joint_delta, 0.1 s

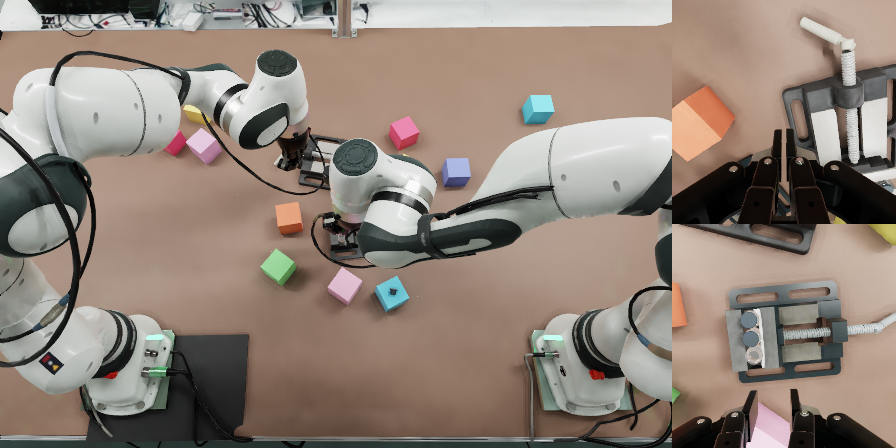R joints 49 16 16 -121 -7 136 68, 239 -5 129, 0 -2 -100, 4 -100 2, 30. L joints -40 18 -3 -119 2 137 -110, 431 132 122, 0 0 -100, 91 -42 0, 6. Camera -85 24 1035, 36 1 -93, 0 -100 -1

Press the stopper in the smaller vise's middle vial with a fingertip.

R502401517378547537546501 L475492486486508506451499
